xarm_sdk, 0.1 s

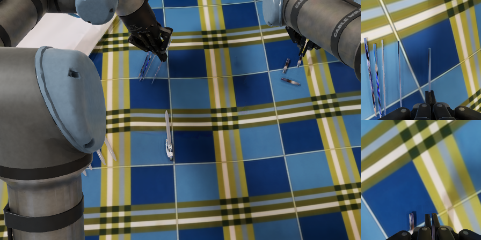R 675 -399 40, 0 0 -100, -47 -88 0, 6. L 672 -21 58, -18 -40 -90, -36 -82 44, 1. Camera 2 -2 844, 51 -5 -86, -9 -100 1
right.set_servo_cartesian([674.8, -399.0, 40.2, 179.8, 0.0, -28.2])
right.set_gripper_position(54)
left.set_servo_cartesian([671.9, -20.6, 58.2, 153.9, 0.2, -23.7])
left.set_gripper_position(13)

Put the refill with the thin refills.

right.set_servo_cartesian([674.9, -398.8, 28.4, 179.7, 0.2, -28.3])
right.set_gripper_position(0)
left.set_servo_cartesian([674.9, -25.7, 37.4, 167.0, 0.0, -23.6])
left.set_gripper_position(0)
